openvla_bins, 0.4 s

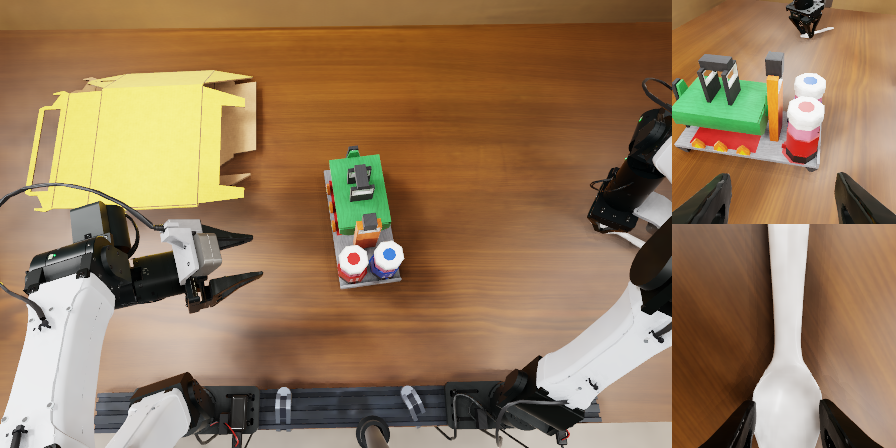R 494 -6 815, 19 45 87, -54 79 -29, 34. L -121 46 610, 91 -17 38, 30 90 -30, 52. Camera 791, 0 -31 -95

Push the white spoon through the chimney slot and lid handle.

109 131 104 125 120 108 54 128 128 128 128 128 128 137
